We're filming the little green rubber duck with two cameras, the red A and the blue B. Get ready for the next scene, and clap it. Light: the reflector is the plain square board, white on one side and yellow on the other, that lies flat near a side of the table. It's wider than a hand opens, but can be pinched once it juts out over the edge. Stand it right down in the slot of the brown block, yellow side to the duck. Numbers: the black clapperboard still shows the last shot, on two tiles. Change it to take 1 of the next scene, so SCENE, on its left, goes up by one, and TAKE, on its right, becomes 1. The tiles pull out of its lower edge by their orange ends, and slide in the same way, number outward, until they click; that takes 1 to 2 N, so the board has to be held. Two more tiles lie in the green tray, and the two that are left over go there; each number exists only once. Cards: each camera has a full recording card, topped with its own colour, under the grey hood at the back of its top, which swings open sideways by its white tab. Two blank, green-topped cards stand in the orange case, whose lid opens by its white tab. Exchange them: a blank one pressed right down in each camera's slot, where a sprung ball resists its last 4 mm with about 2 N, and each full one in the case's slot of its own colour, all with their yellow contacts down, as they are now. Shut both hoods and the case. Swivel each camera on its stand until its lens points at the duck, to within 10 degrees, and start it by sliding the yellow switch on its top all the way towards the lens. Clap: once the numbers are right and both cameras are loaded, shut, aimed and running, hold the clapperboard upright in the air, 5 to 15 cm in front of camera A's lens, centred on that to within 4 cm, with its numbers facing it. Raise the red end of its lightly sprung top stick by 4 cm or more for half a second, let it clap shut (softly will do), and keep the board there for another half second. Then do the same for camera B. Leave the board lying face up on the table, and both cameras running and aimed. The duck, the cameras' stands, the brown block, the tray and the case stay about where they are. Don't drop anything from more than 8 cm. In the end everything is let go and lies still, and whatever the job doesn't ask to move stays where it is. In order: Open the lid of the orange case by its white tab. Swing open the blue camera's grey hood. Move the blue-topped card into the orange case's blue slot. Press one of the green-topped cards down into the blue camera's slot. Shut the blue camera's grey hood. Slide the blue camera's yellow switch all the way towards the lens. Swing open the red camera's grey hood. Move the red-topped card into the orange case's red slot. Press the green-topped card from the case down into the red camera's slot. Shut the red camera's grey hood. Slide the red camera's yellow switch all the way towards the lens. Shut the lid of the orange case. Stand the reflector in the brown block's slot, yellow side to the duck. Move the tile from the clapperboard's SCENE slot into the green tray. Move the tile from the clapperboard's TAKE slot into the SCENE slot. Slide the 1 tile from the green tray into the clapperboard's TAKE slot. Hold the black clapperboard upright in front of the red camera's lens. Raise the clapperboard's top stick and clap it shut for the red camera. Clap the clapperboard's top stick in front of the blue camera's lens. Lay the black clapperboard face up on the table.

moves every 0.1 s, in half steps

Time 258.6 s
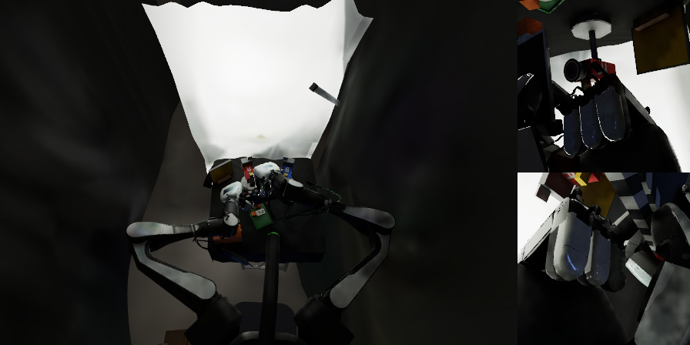C557 R499745386444579477532495405010 L490759381583550524471502596003

R494520496509500473500 L487526488491498505500
R494518496508498476500 L487524488491498505500
R495522496508498476500 L489522488492500506500
R497526495507500474500 L490518489494500505500
R497528495508498471500 L493516490493500504500
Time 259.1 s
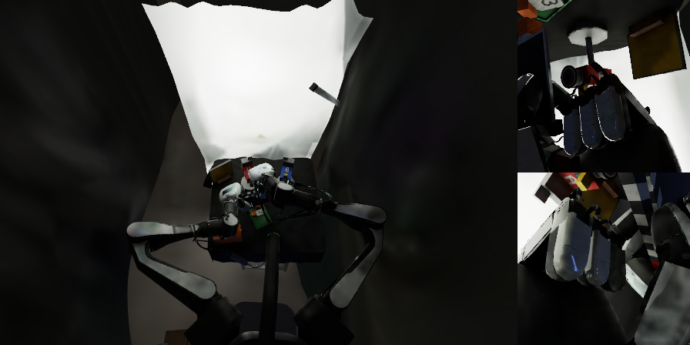C557 R498748385457589482532496405010 L489761380582552524469504595003

R500522496505498479500 L496512493
R502522495504500482500 L500506496
R503524496505500479500
R503528496507500474500
R504528495505500475500
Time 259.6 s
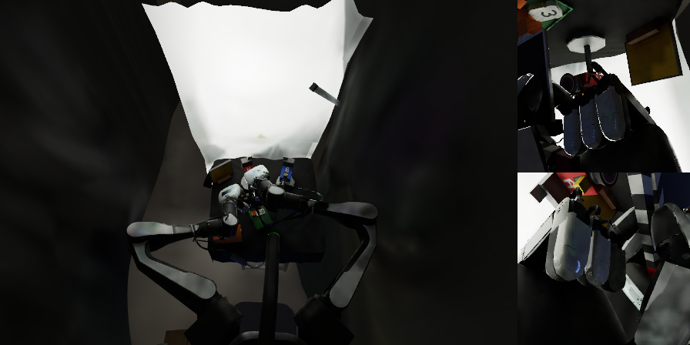C557 R497750385468594486533497406010 L487763380581554523468506595003

R506524495503500483500 L504496503
R509520495499502489500 L505494502
R509520495498502492500 L505494502
R509520495498502492500 L505494502
R511520495496502493500 L505494502
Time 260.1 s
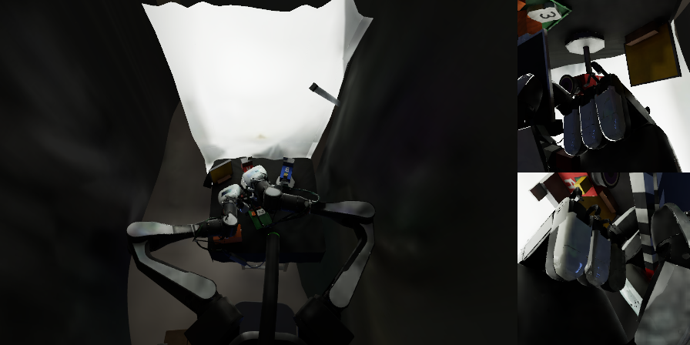C557 R496750385473595488533498406010 L487763380580555523468506595003

R511520495496502493500 L505494502
R509518495497502495500 L504496500
R507512496
R506508499
R506504499
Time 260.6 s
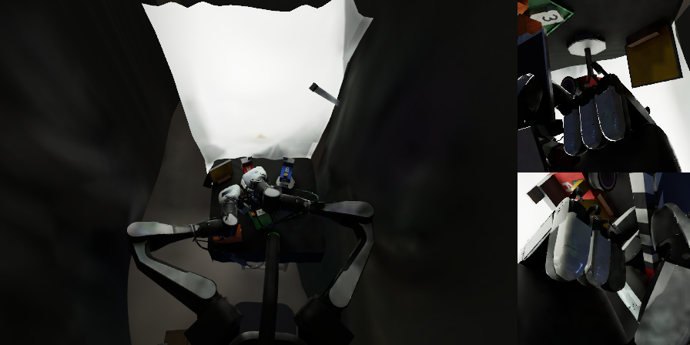C557 R496751385474596488533497406010 L487764379581555522469507595003

R504504500
R504502500
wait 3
R500500500500500500529
R500500500500500500529
R499500498500500500522
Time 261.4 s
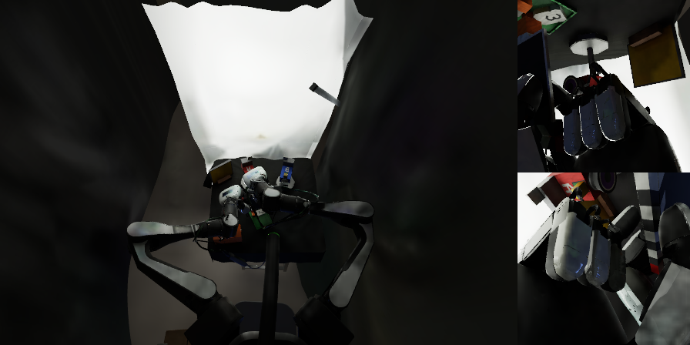C557 R497752385475596488533497406023 L488764379581554522470507595003

R499502498500500500514 L496500505
R499500498500500500509 L496500505
R500500500500500500507 L496500502
R500500500498500501505
R500500500500500500505
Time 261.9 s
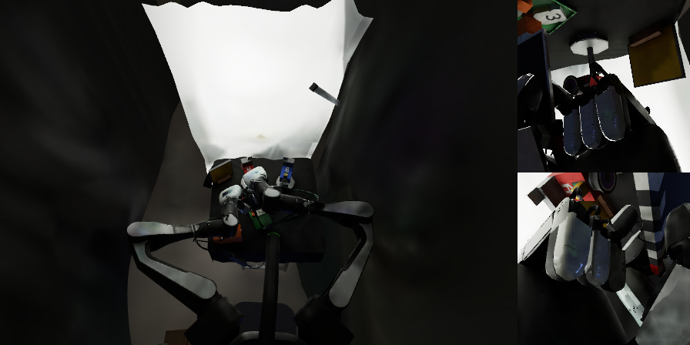C557 R497752385474596488533497405030 L488764379581554522470507595003

R500500500500500500505
R500500500500500500505
hold
R509476504
R515450508
R542452512496502511500
R564464515495504521500
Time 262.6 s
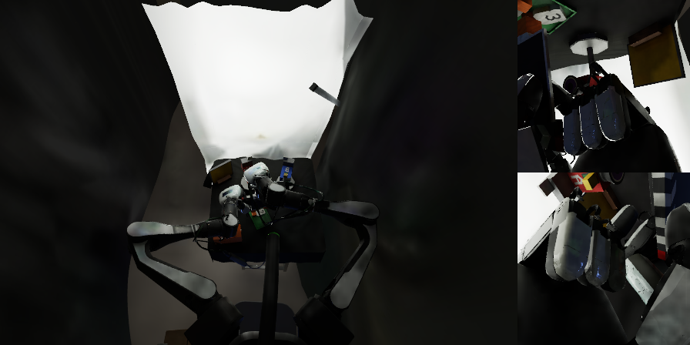C557 R499745386471595486535497406030 L488764379581554522470507595003

R567484513493506517500
R576496513493508517500 L502500495502502499500
R580498511491508522500 L504502489
R570496509493506522500 L503504485500504500500
R581506513494508523500 L503504483500504500500
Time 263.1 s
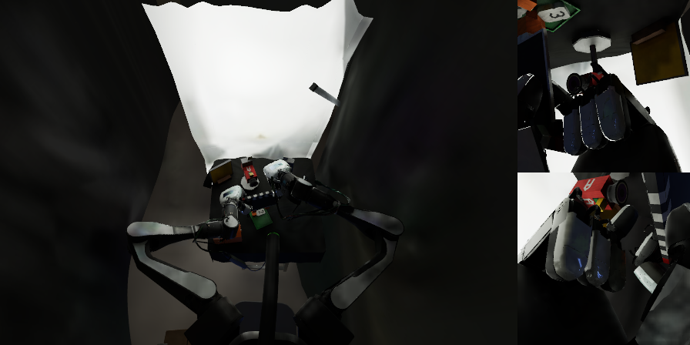C557 R513744387459589481533496406030 L489763378582553522471506595003

R582516512491508527500 L502504481502504499500
R567514508493508522500 L502504486
R547532505492508515500 L500504491
R529542503494504514500 L498502496
R517546498493502513500
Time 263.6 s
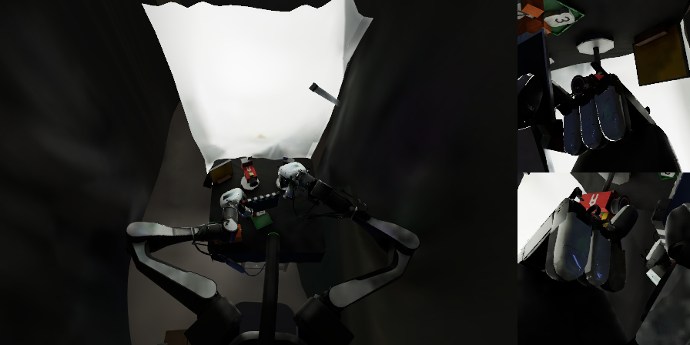C557 R524750388442579478531496405030 L489764375582553520473506596003

R513530500496502506500
R513524503499502503500
R505522502500500504500
R504524500498500505500
R506522499
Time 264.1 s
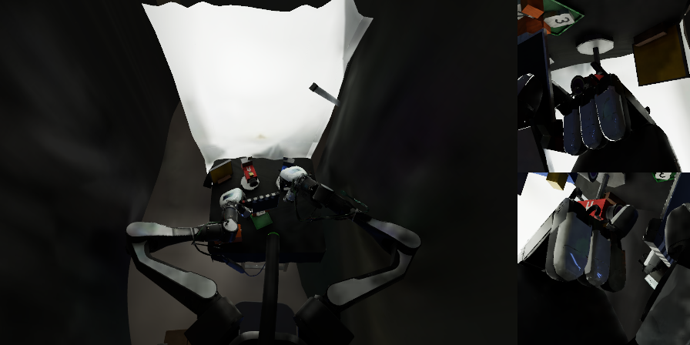C557 R524755388438575476531495405030 L489764375582553520473506596003

R507520501499500503500
R504518500
R504518500499500503500
R504516500
R505510502
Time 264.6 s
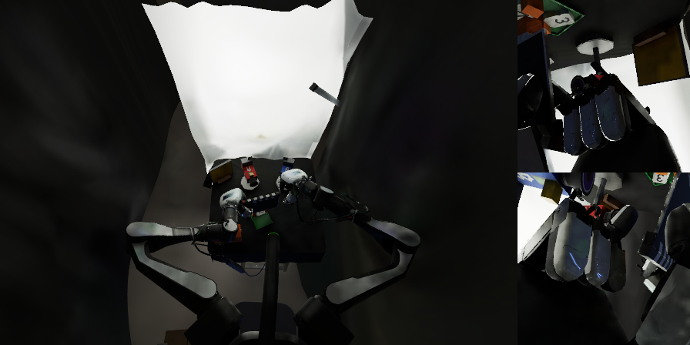C557 R525759388436573476531495405030 L489764375582553520473506596003

R504504503
hold
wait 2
R484508499
R469516496497500499500
R472516494
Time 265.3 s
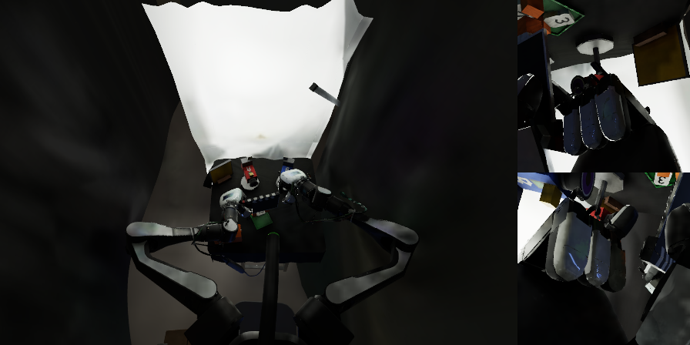C557 R523760388436573476530495405030 L489764375582553520473506596003

R468514489
R471514492
R475516490
R480512492
R482510491
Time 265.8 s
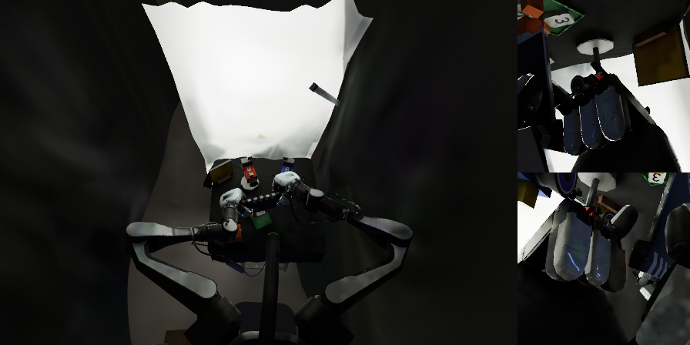C557 R518763387436573475530494405030 L489764375582553520473506596003

R485510492
R485510492
R482510491
R482510491
R485508492
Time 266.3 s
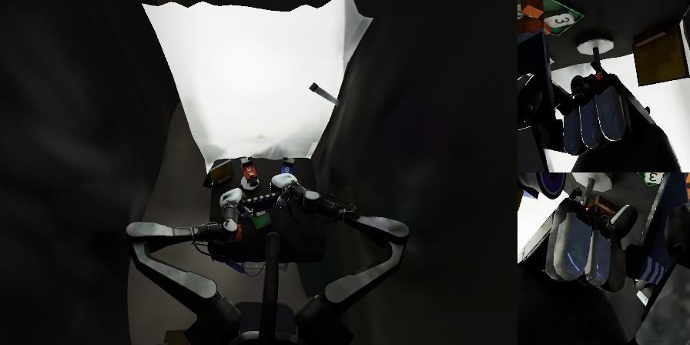C557 R515765386436573475530494405031 L489764375582553520473506596003

R490504494
R495502496
R496502497
R496500497
R496500497
R496500497
hold
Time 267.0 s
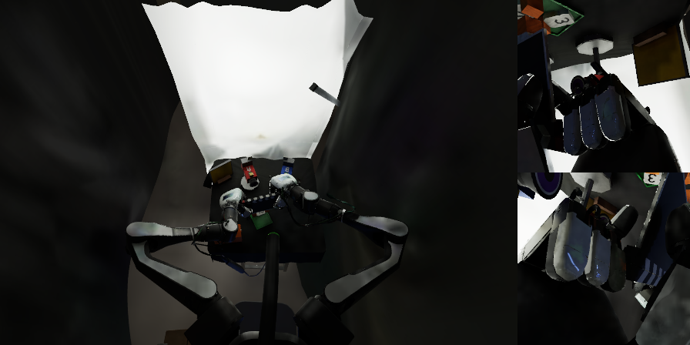C557 R515765386437573476530494405031 L489764375582553520473506596003

hold
hold
R497500495499500498467
R494500492499500498467
R492500493500500500480
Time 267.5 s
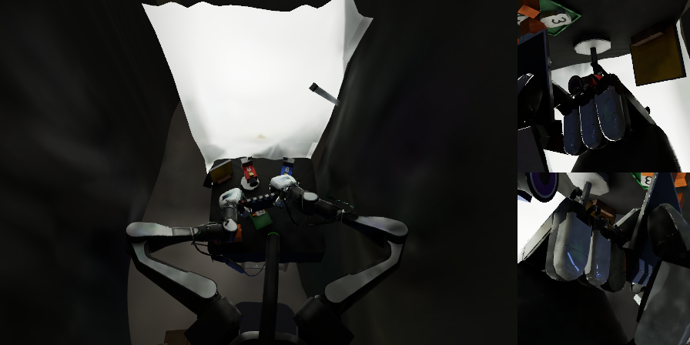C557 R514766385437574475529493405004 L488764375582554521471505596003

R494500496
hold
L504500498
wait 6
L502500499500502500533
L502500499500502500533
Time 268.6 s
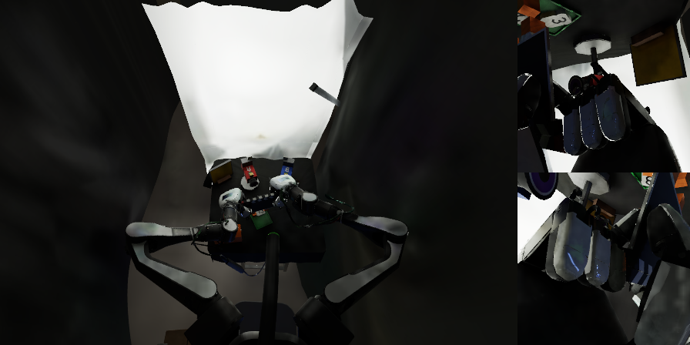C557 R514766385438575476530494405004 L488764375582553521472505596011

L500500500500500500526
L498500501500500500515
L498500501500500500510
L498500501500500500507
L498500501500500500506
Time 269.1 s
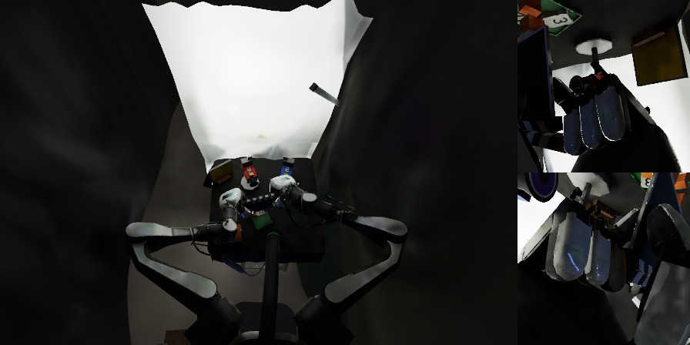C557 R514766385438575476529494405004 L488764375582553521472506596026

L498500501500500500505
L498500501500498500505
L500500500500498500505
L500500500500500500505
L488488499504498494505
L476478497506496486505
L468472494508498485505
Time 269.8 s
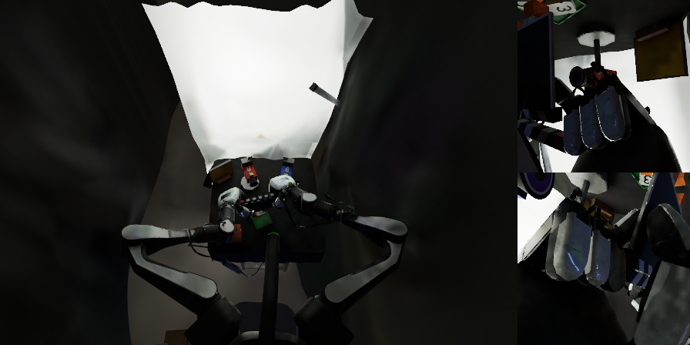C557 R514766384438574475530494405004 L489761375586546522472505596027

R504500503 L460472496507496487505
R510500506 L466470499508492489500
R513502509 L474468502506492490500
R510502506 L485468501505494488500
R506500504 L487468502507494487500
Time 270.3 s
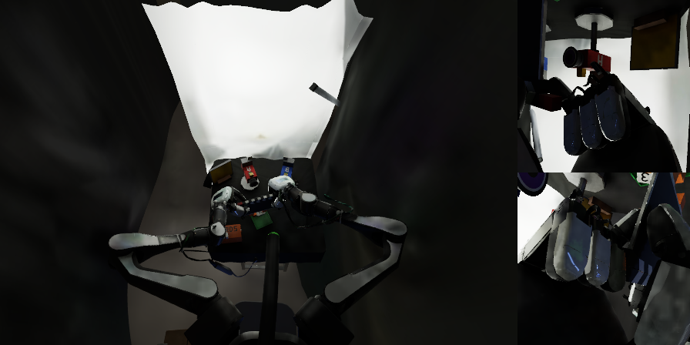C557 R513766384438574475531493405004 L485753374591532527470504595027

R504502503 L488480504504496494500
R504500503 L487494502
L490500503
L490502503
L492502502
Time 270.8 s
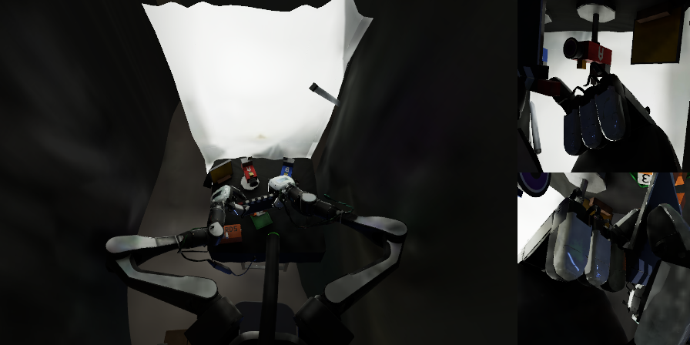C557 R513766384438574475531494405004 L485750375591530527471503596027

L492502502
L494502501
L494502501
hold
hold
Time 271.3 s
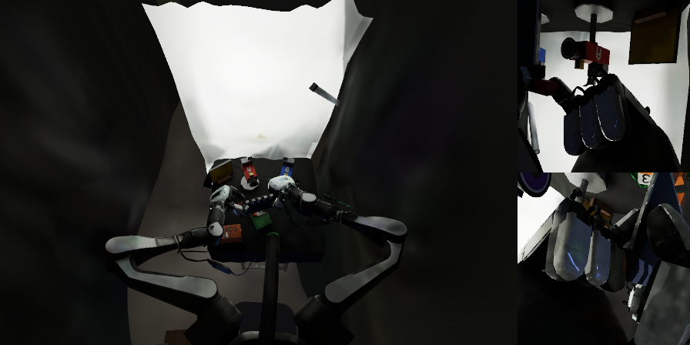C557 R513766384438574475531494405004 L484750375591530528470503595027

hold
hold
L498502501500500500480
L494504501500498500480
L494504501500500500486
L496504500
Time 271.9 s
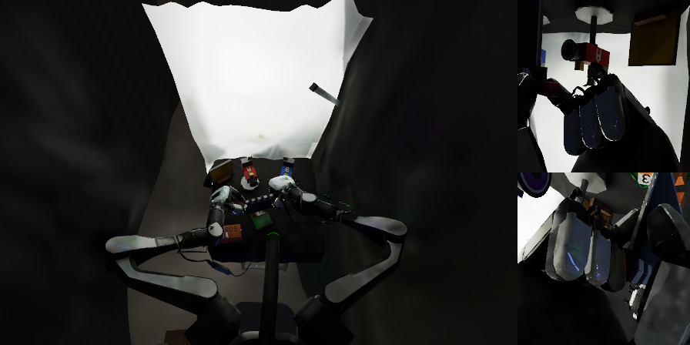C557 R513766384438574475531494405004 L484751374591530528470503595011

L496502502
hold
hold
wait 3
L498490501497498508500
L501478502497500515500
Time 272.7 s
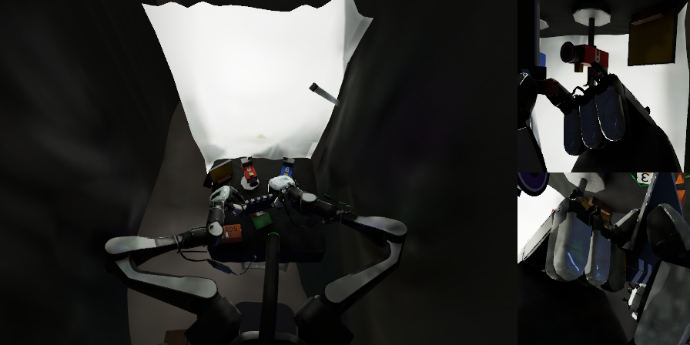C557 R513766384438574474531494405004 L483751374590535526471503596011

L506464504494498519500
L510456506493498522500
L514454506491498522500
L517454507491498522500
L518458509492498520500
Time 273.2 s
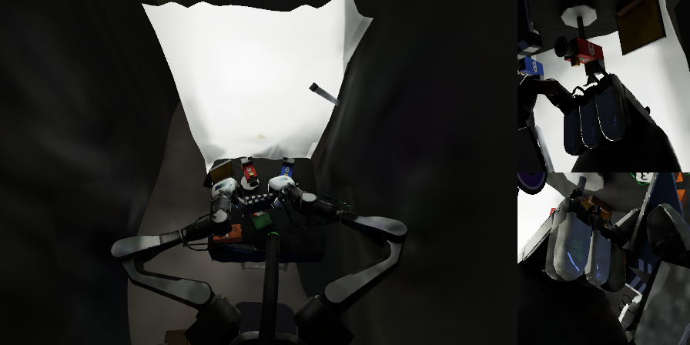C557 R513766383437574474532494405004 L484742375579557523470503595011

L520460508494498519500
L516476505496500511500
L511488504
L505496502
L503496501
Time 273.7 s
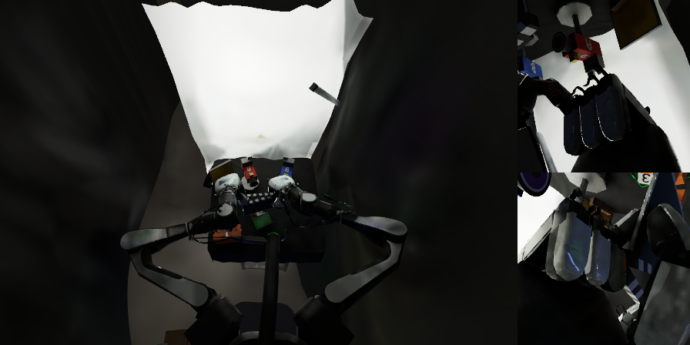C557 R513766384438574475531494405004 L486739376575563522470503595011

L503496501
L502496499
hold
hold
hold
hold
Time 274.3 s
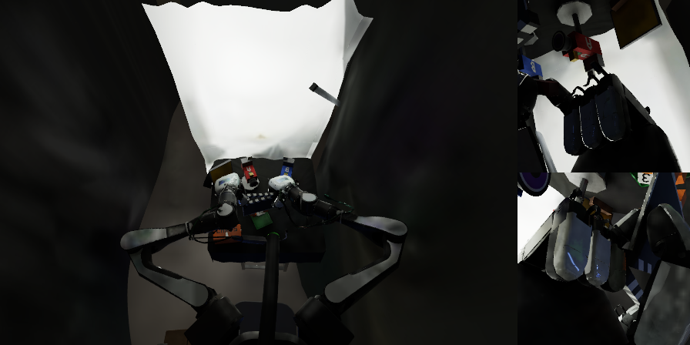C557 R513766384438574475531494405004 L486739376575563522470503595011

L500500500500500500526
L500500500500500500526
L500500500500500500519
L500500500500500500512
L500500500500500500508
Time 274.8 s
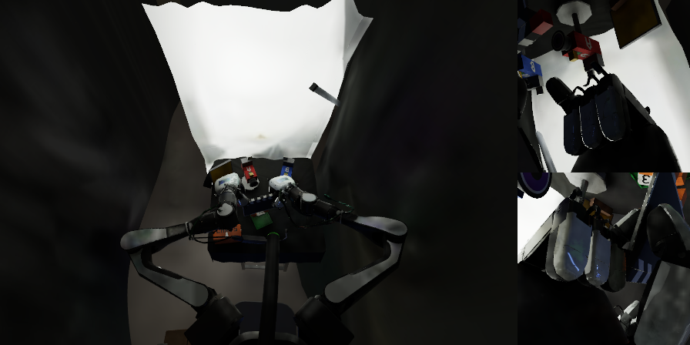C557 R513766384438574475531494405004 L486738376575562522469503595026

L502500499500500500507
L500500500500500500506
L500500500500500500505
L502500499500500500505
L500500500500500500505
L500500500500500500505
L487512496501500497500
L473524491503500492500
L462532488501500493500
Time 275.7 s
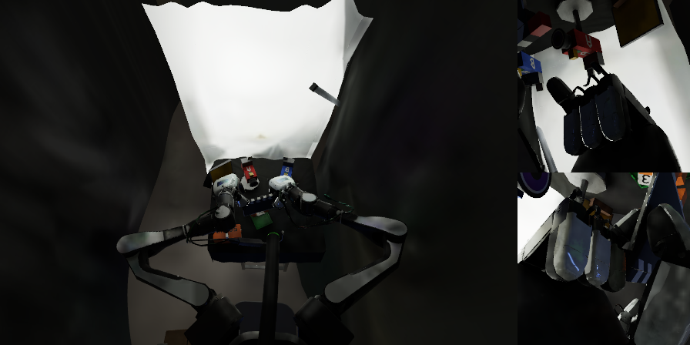C557 R513766384438574475531493405004 L484740376577559523470502595028

L460532487500498496500
L469524491
L481514494
L484512495499500498500
L488510495
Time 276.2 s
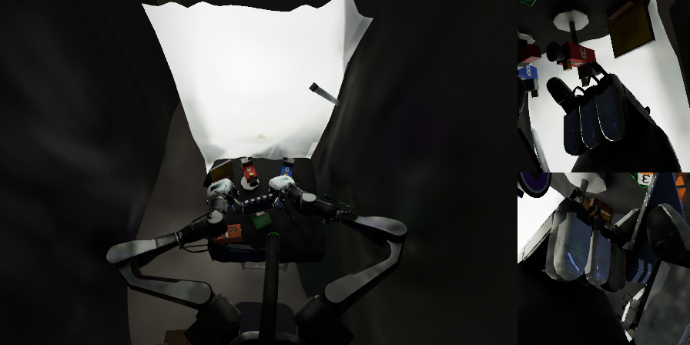C557 R513766384438574475531494405004 L479744374579557524469503595028

L483514493501500497500
L486514494
L483514493499500498500
L484512495
L488508495
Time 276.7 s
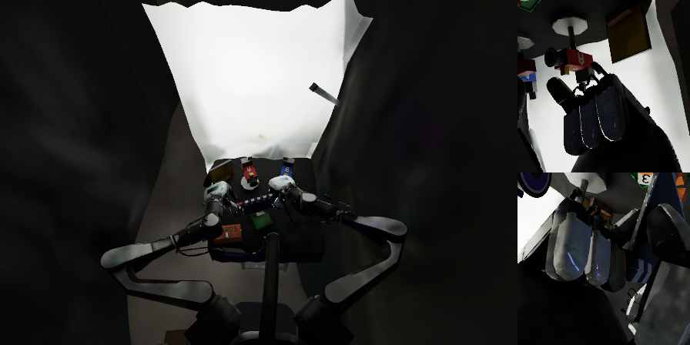C557 R513766384438574475531494405004 L476747373580555524469503595028

L494504496
hold
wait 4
R523496493500516500500
R546490484502530499500
R565492478502538495500 L515500512501514497500
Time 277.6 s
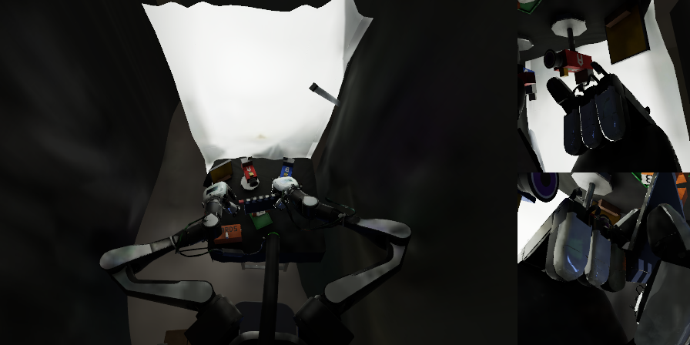C557 R517764382434573482519494402004 L476747373581555522471504596028

R571494477501540493500 L532498524503530496500
R570500478502540495500 L542498535504538495500
R567504477502538495500 L546500537504538495500
R562506477501536493500 L549504534502536495500
R553506480502532495500 L545506531502530495500
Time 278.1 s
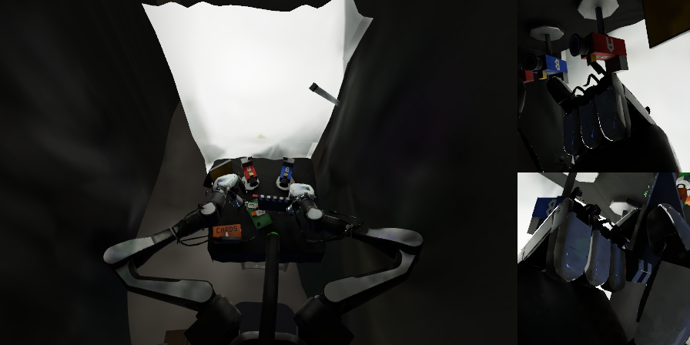C557 R530765378434575502490493401004 L485747379585552502497501600028

R539504485503524496500 L538506526503524496500
R524504490500512496500 L532506519502520499500
R511502495 L526506516501516497500
R504502498 L521504514501512497500
L517504512500510500500
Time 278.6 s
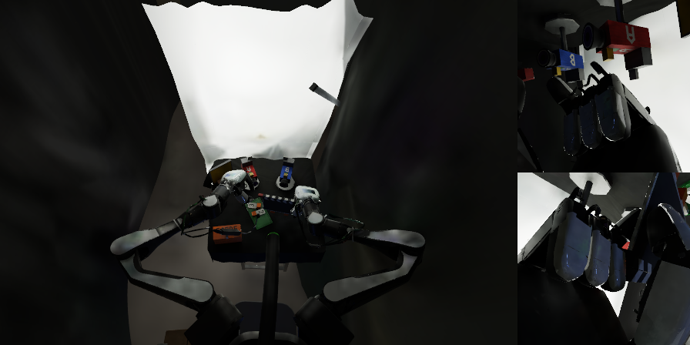C557 R535765376436576509479494402004 L492748384586550488514500599028

L516502510500510500500
L516502510501508497500
L516502510501508497500
L513502509502508499500
L508502507
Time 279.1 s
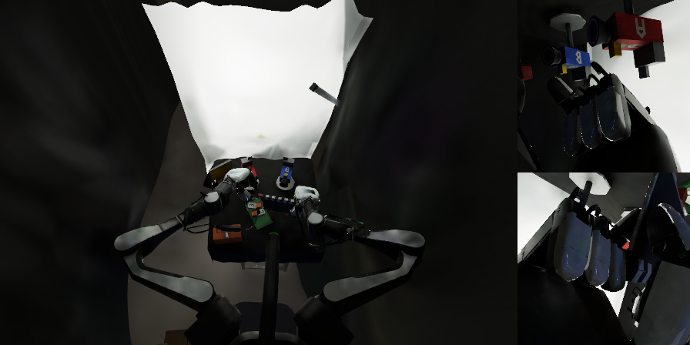C557 R535765376436576509479494402004 L495749385585549483520499598028

L504502503
hold
hold
hold
L513508498497500499500
L521514496495500498500
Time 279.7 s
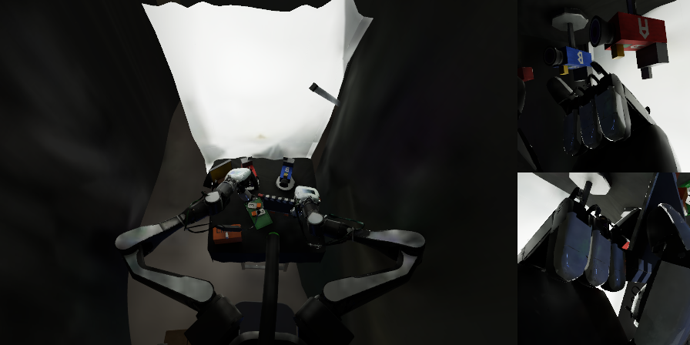C557 R535765376436576509479494402004 L496749385586549482521500598028

L524516494
L515510499
L511508499498502501500
L511508499
L513508498
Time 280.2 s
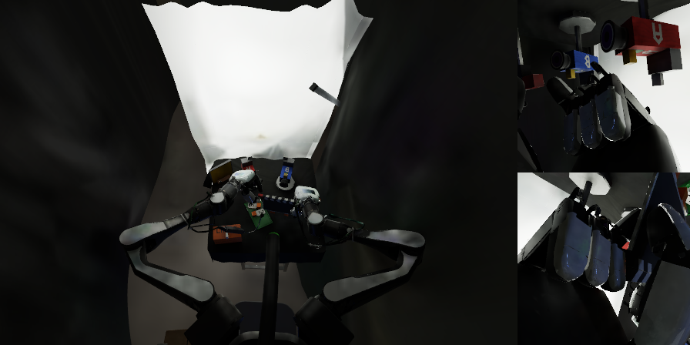C557 R535765376436576509479494402003 L500752384586548480522502598028

L514510497497500499500
L513510498
L511508499497502499500
L504504500
hold
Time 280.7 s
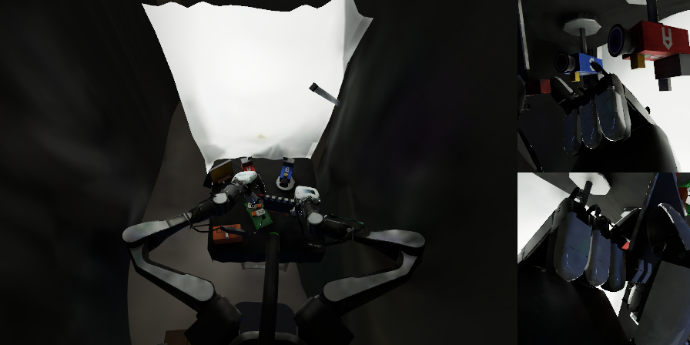C557 R535765376436576509479494402003 L502753384586547479522503597028

hold
hold
L500500500500500500478
L500500500500500500478
L500500500500500500485
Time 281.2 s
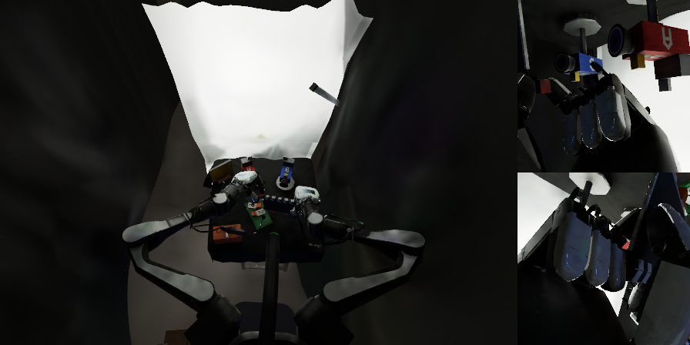C557 R535765376436576509479494402003 L502753384586547479522503597012

hold
hold
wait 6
L501490502502500508500
L501480502504500516500
L505466502505498522500
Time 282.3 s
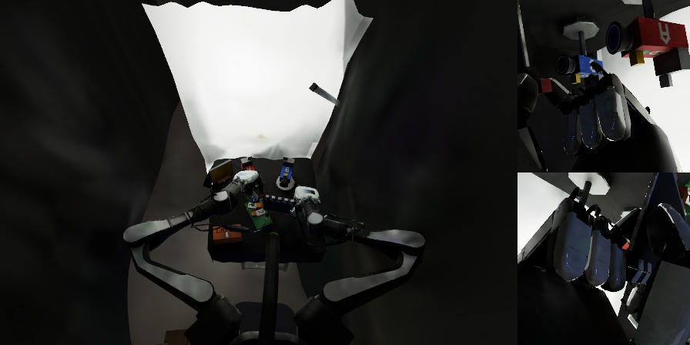C557 R535765376436576509479494402003 L502752384581555478523504597010

L507458501506498524500
L509454500506498524500
L511456499506498524500
L515458499506498524500
L515462499506500524500
